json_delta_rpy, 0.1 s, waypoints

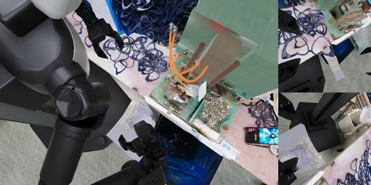R 47 -332 87, 0 59 -81, 96 -22 -16, 92. L 199 -38 155, 2 -55 -84, -96 23 -18, 64. Camera 44 -390 1204, 12 14 -98, 77 -64 0

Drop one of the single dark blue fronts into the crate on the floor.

{"right": {"position": {"x": 79.7, "y": 145.5, "z": 24.2}, "rotation": {"roll": 16.4, "pitch": -9.0, "yaw": -4.6}}, "left": {"position": {"x": -0.6, "y": -0.6, "z": 0.3}, "rotation": {"roll": -0.3, "pitch": 0.1, "yaw": 0.0}, "grip": 0.54}}
